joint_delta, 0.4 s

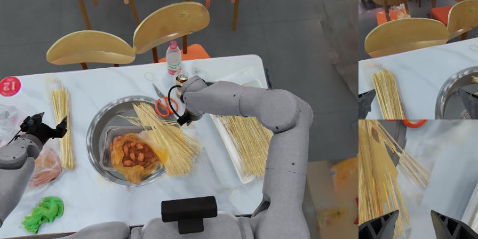R joints 12 -74 -46 -81 142 46 -22, 440 -61 114, 2 3 -100, 54 -84 -2, 31. L joints 76 11 -44 -100 -88 1 -10, 457 430 233, 79 -20 -58, -26 -97 -2, 83. Camera 9 17 1285, 35 -2 -94, -10 -100 -1

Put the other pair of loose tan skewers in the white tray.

R449385527622500550521501
